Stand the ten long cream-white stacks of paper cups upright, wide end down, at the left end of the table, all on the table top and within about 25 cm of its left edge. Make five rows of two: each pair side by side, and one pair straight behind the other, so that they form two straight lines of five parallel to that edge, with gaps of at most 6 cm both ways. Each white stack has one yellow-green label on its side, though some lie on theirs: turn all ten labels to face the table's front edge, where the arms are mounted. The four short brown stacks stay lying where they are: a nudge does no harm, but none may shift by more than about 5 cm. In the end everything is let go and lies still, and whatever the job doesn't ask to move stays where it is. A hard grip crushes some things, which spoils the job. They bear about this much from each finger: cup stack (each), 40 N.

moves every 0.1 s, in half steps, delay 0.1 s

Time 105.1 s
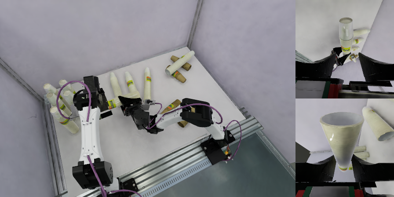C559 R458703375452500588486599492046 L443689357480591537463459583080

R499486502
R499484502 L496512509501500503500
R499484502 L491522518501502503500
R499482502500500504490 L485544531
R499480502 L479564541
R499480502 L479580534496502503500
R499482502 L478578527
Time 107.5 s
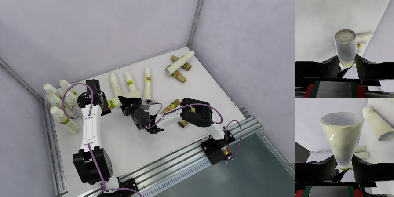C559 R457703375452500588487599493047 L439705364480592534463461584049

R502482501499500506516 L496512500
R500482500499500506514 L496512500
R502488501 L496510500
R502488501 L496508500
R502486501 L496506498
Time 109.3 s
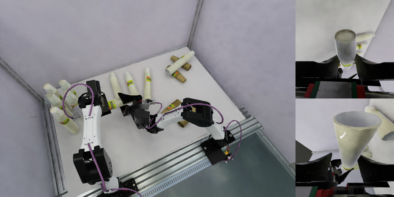C559 R459699375453498588483598493085 L438704364477590537467457584049

R556568409501480443500 L400426528531498574490
R569594457498474415500 L388426511523506588490
R576616523497476395500 L385414501518514597490
R577626576496476383495 L391402486512520601490
R582636603495478376495 L398394476507524603490
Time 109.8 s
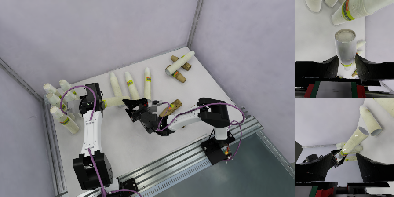C559 R468700370445513583511599492084 L422702365444570544497445583049

R589644597489472373500 L413392474500524602490
R587640583485466373500 L422394472495526599490
R591638579479460375500 L431400474491522598490
R600638578477458376500 L436402476488522596490
R598634577474458386500 L440412483486518591490
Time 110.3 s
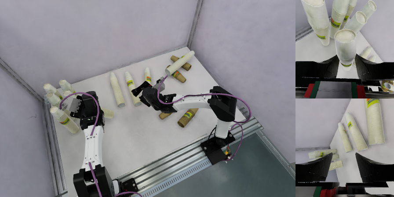C559 R482713393455548576566575491081 L410696358425541552540466585049

R597638577472460391500 L443420489485516584490
R584636562472464405500 L450436494487510569490
R573620552474470419500 L456450499489508557490
R554596530479476441500 L470454503499504539490
R539580516483482457500 L478462505503502526490
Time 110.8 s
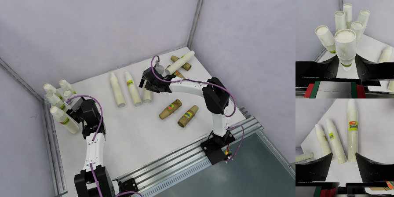C559 R493725411471570565591541497081 L403694356419521554556499583049

R530568501486488469500 L486468507508500517490
R524560496488492474500 L490468506510500511490
R521558492491494478500 L493470506512500508490
R520556494490496480500 L496472505511500505490
R520556494492496481500 L496474505512500503490
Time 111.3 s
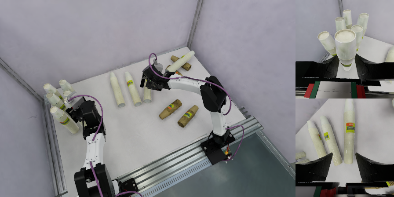C559 R495727411472573562593536500081 L402694356418517555556504583049

R520556494491496482500 L496474505512500503490
R520556496491498482500 L496474505512500503490
R520556496491498482500 L496476505512500503490
R520556496491498482500 L496476505512500503490
R520556496491498482500 L496474505513500502490
R520556496491498482500 L496474505513500502490
R520556496491498482500 L496476505513500502490
R520556496491498482500 L497476505513500502490
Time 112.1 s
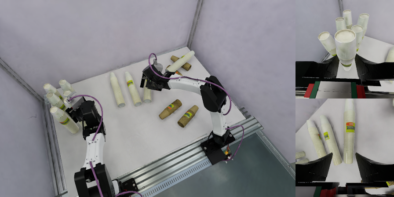C559 R495727411472574562594535501081 L401694356418517555556504583049

R520550496492498483500 L497476505513500502490
R515534496494498488500 L497476505513500502490
R509512500 L497476505513500502490
L497474505513500502490
L497476505513500502490
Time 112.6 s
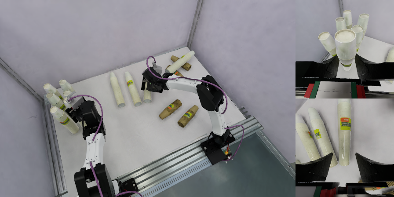C559 R497734410477578559596528500081 L401693356418517555556504583049

L498478504510500502490
L500480504510500502490
L500482504508500502490
L499484502508500502490
L499486502506500501490
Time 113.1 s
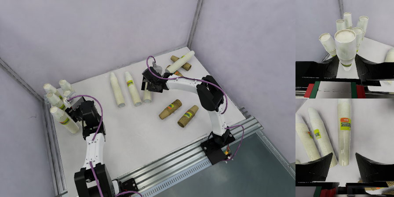C559 R497734411477578559596528501081 L401692356418515555556503583049

L499486502506500501490
L501486503506500501490
R496502505502502501500 L501500507
R491508514505504503500 L501512512
R485526522505504503500 L503522512507502503490
R480544528505504503500 L507528514508502506490
R482556529504504502500 L507528512511502510490
R485556528503504499500 L507520514513502510490
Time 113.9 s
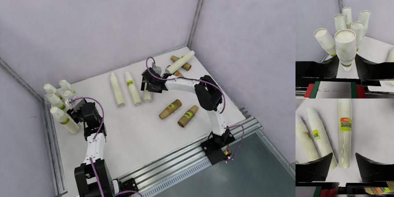C559 R496740412478578558596527500081 L401699357418515555556503583049

R486536524 L503514512515502511490
R486518520505504503500 L506510512515502510490
R483508521506504505500 L506510510510502507490
R483506521506504505500 L509514509505502503490
R483510523506504505485 L510514507502504501514
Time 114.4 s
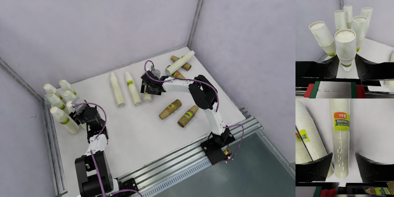C559 R496746413479579558597526499081 L400702357416507554554500584049

R485516522505504503485 L513514506
R490520515505504503472 L513514506498504499521
R496530509502502501481 L512510508498506499510
R500528504503502499471 L515498501500504500507
R504528502501502498482 L521488492502502501500
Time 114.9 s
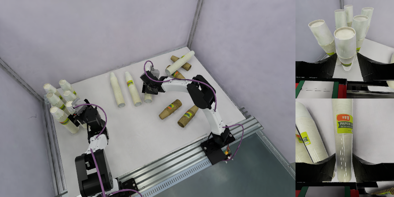C559 R494747415478578559596527499049 L400703357416506554554500584070

R504528502501502498484 L533490476502498501500
R505528503501502498485 L546490464502496501500
R504498502501502498486 L579506455494506490500
R504468502502502501486 L604524454483514481500
R503442504506502501490 L612510469481522469500
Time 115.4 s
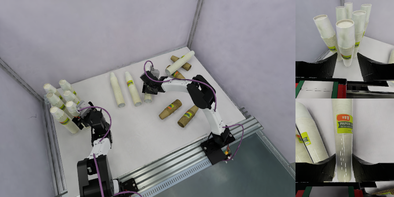C559 R494747415478578559596527499047 L409703352417508555556501583070

R504416506510502498490 L607498484483526461500
R508390469521496499490 L596492493483526452510
R510366432532488498490 L596484499484528446510
R506360390544480501490 L606494501477528436507
R488372357550472502490 L614508497470528428500
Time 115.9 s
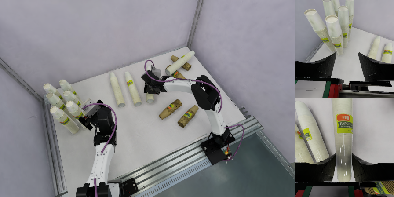C559 R499737407479576562597522505047 L426696353431528566566489574080

R480406347555464500490 L623510487464524421500
R484436351558462494490 L629510479461520415500
R499464358560458480490 L634520468449512412500
R504472360564454473490 L637524459441508410500
R500480374567448461490 L629536452433502417500
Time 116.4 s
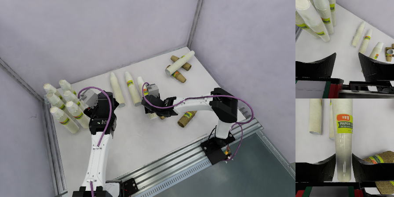C559 R497732371464562570590504543047 L445690357459563566565468569080

R497490384567446452490 L620546448427500426500
R472468409566452454490 L599550450431498441500
R451450426566458458490 L582546453438498453500
R442442446557468467490 L558534457454498467500
R435430456550476479490 L542518462466498477500
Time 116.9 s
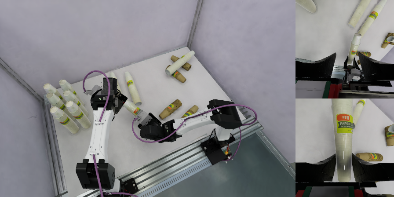C559 R492732349453551572562461568047 L459698355484590540554474580080

R451434472537488493490 L530504470480500486500
R465446481527496499490 L524496474486500491500
R481464493519502502490 L518496475490500493500
R490474498514504504490 L517496479489500495500
R494478499510506507490 L517496482492502494500
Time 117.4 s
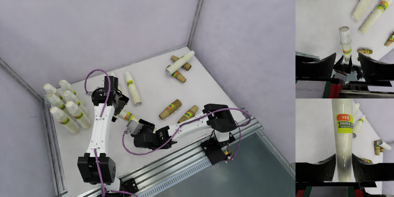C559 R486726345449545574553449568047 L461699354488593535552476582080

R494478499509506509490 L516496481491502496500
R493478497507506508490 L516496481491502496500
R493478497506506510490 L516496481493502497500
R493480497506506510490 L515496483493500497500
R493480497506506510490 L515496483493500497500
R493480497506506510490 L515496483493502497500
R491480496506506510490 L515496483493502497500
R491480496506504510490 L515496483493502497500
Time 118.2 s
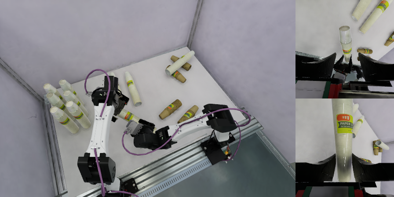C559 R486725345450544575553448567047 L461698354488593535552476582080

R491482496505504509490 L515496483493502497500
R492482498505504509490 L515496483493502497500
R492484498503504508490 L515496483493502497500
R492484498503504508490 L515496483493500497500
R492484498503504508490 L515496483493500497500
R492484498503504508490 L514498484493502497500
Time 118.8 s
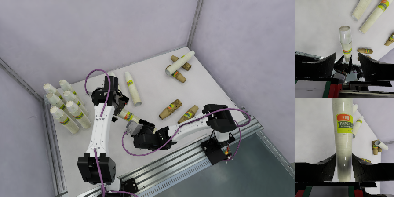C559 R486725345450543575554448566047 L462698353488593534552477582080

R493484497503504508490 L511498485493500497500
R492484498503504508490 L510498487495500497500
R492484498503504508490 L510498489495500497500
R492484498503504508490 L510498489495502497500
R492484498503504508490 L510498489495502497500
R493484497503504508490 L510498489
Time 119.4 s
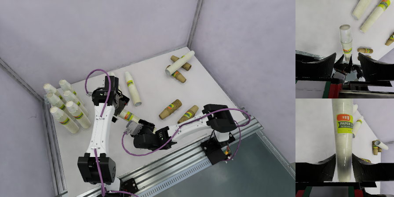C559 R486725345450543575554448566047 L462698353488593534552477582080

R493486497503504508490 L510498489
R495492497502502505490 L510498489
R496496498 L509498491
R496498498 L508500493
R496496498 L504502495
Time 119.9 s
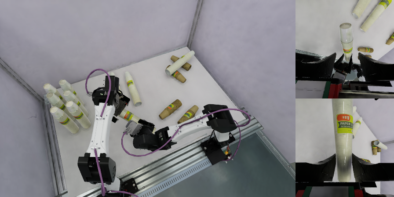C559 R485723345450541576555448565047 L463698352489594532553478582080

R496496498
R496496498
R496496498
R496496498 L498514510502498496500
R496494498501502507490 L494524522503496495500
R494494499501502507490 L490552535503496495500
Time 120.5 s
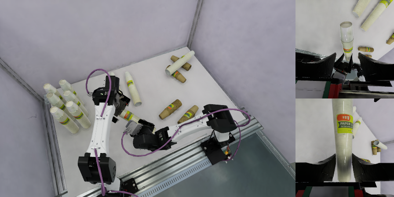C559 R485723345450541576556448565047 L463698352490594532553477582080

R496496500499502506490 L488576545501494494500
L483592536497494496500
L480588528497494496500
L481564517498496499500
L485544513
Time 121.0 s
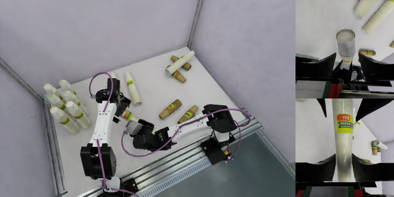C559 R485722345449539577557449564047 L463712356492596528551480584080

L485534513502496501487
L485536513502496501487
L485530508500496500472
L486524507500496500480
L486518502500498500486
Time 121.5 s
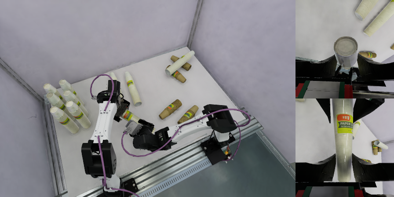C559 R485722345449539577558449564047 L462716358492596528551479584050

L487514500
L487514500
L487514500
L487514500500498500483
L487514500500498500483
L487512500502498501485
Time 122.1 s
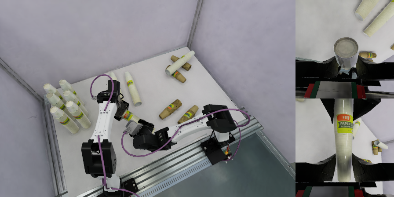C559 R485723345449539577557449564047 L463716358493596528551479584048

L487510500502498501486
L487510500499498502486
R500496500 L487508500501498503486
R500494500499500502516 L487508500
R500494500499500502516 L487506500
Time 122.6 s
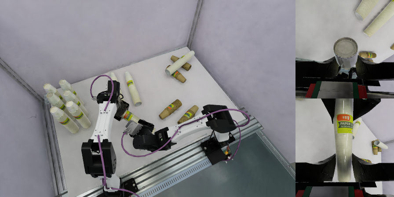C559 R485723345449540577557449564048 L463717358493596528550479584047

R500494500499500502514 L487506500
L487506500
L487506500
L487506500
L487506498
R503498499501498498524 L489504499
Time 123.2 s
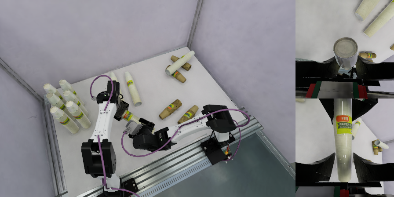C559 R484723345449539577558450564061 L462717358493596528550479584047

R503498499501498498524 L489504499
R503498499501498498517 L493500501
L493500501
L493500501
L493500501
L493500501
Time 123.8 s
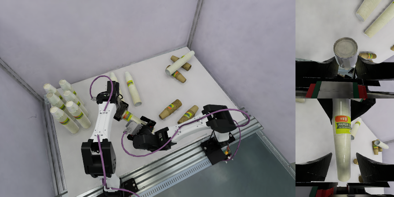C559 R484722345449539577558450564085 L462717358493596528550479584047

R512490497502502496500 L486478511513498506490
R522482495500504496500 L479456521523496508490
R537476473501504494500 L461440541541496517490
R547470452500504491500 L445426556557498525490
R521470455478508505500 L418408543568506539490
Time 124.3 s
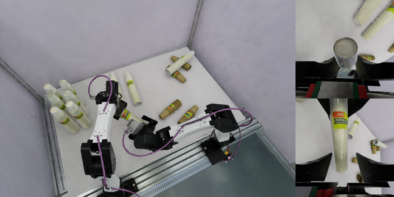C559 R488719343450540577558449564085 L458716361487592537550474583047

R493472472457512515500 L398396529572516549490
R479508545442526519500 L391386515567528558490
R476546602435536516500 L396380510565536564490
R481574639433540510495 L414372495563552568490
R479586643432540508495 L430372476562564569490
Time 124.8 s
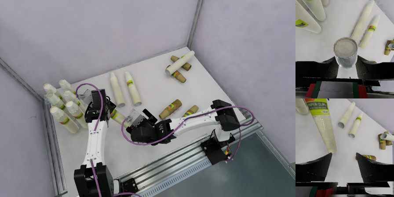C559 R485714353456553573574475563084 L438704360471569566568466565047

R472596629433534510500 L438372444563570568490
R470602619433532510500 L443370424568574567490
R474598616437530512500 L437384424563568568490
R472590615440530514500 L435398432561564568490
R475580599449526514500 L418428453550558563490
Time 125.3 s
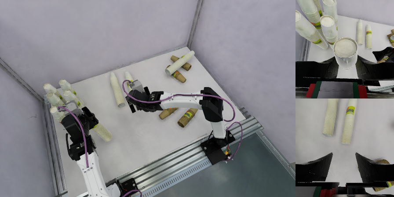C559 R480725384467570563590502544081 L419689341474537589591478536047

R478572580459522512500 L404456464539552558490
R482562547468514507500 L404468474532544550490
R485552526476508504500 L411474482526538543490
R488544501480502500500 L445476494520532534490
R493540492485500499500 L469472501516526527490
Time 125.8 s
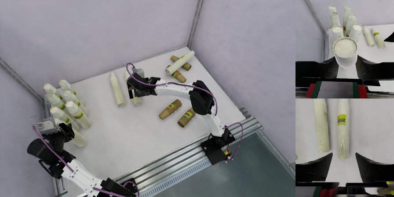C559 R478729398468576557593515532081 L395692331479521596597491523047

R494538488486500498500 L494460508514522522490
R497540488488500497500 L502454510512518521490
R496540489489500495500 L504454511511514519490
R498540490489500495500 L504456511510512516490
R498540490489500495500 L502458510508510515490
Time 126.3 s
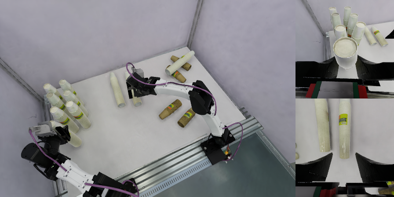C559 R477729398468576556593516532081 L394692331484518597598494517047

R498540490489500495500 L502460510508510515490
R496538489489500495500 L502460510509508513490
R496540489489500495500 L502460510509508513490
R495538491490500498500 L502460510507508512490
R495540491490500498500 L503462508507508512490
R497540492491500496500 L505464509508508511490
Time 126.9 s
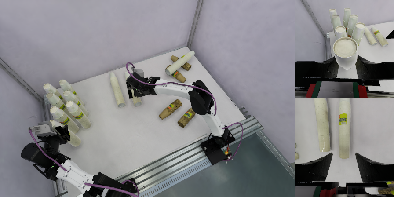C559 R478729398468577556593515532081 L394691331484517597598496517047

R495540491491500496500 L505464509508508511490
R495540491491500496500 L505464509508508511490
R497540492491500496500 L505464509508508511490
R497540492491500496500 L505464509508508511490
R497540492491500496500 L503466508506508510490
R497540492491500496500 L504472506505506509490
R497540492491500496500 L503478504504504506490
R497538492490500498500 L503484504503504504490
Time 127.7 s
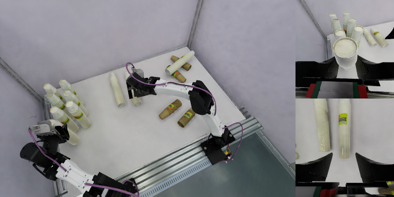C559 R478731398469577555594515532081 L394689332485514598599498515047

R497526492492500498500 L503484504503504504490
R498508495 L503484504
R499498497 L503484504
R498496499 L501484503
R498496499 L501486503
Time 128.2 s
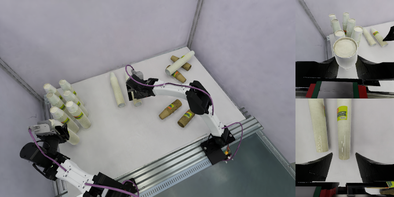C559 R477735397469579553594515532081 L394688332486514598599499514047

R500496500 L501490503
R500496500 L501490503
R500496500 L501492503
R493500506501500503500 L504502506500502500490
R486506511 L507514508498504499490
R483526518 L505524513
R477544525 L502534514496502498490
R484558524 L500546518
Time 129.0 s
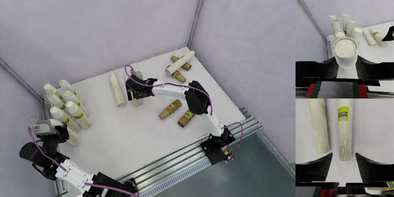C559 R476738397470580552594515532081 L394689333486514598599499514047

R486558524 L502556519494500499490
R488538521503502504500 L501564516492500498490
R492524516 L499566515491498500490
R497522512502500501500 L499562511493498501490
R499524511 L500558509
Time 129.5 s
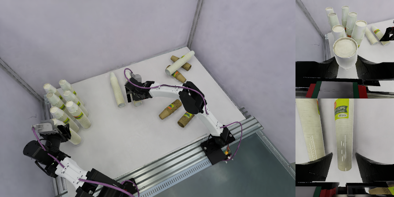C559 R474746399470580552594515531081 L393697335488517598599497513047

R499528511500500500485 L502546505
R501532512500500500485 L503538504
R505534509501500498472 L505526503498498504514
R506532505501500498481 L505520503499498502506
R507528503501500498471 L505520503497498501532
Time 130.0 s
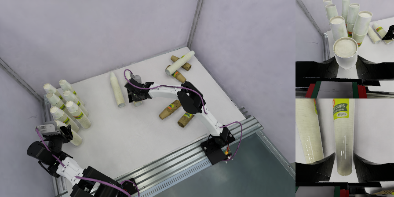C559 R474748400470580552594515531051 L393701336487517598599499513056

R510528502499500497482 L506522501496498498524
R510526502499500497484 L508526502495498496520
R510526502499500497486 L509528500495500496500
R510526502499500497487 L511528501494500495500
R510526502499500497487 L511530501494500495500
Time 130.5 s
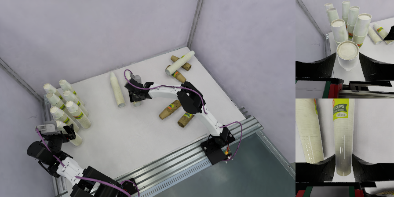C559 R473749400470580552594516531046 L392700336486515598599501514080

R510526502 L511530501494500493500
R510526502 L515522492495500496500
R511526501 L518516484
R511494501 L526516468495504496500
R509464500501500498490 L536516457495508496500
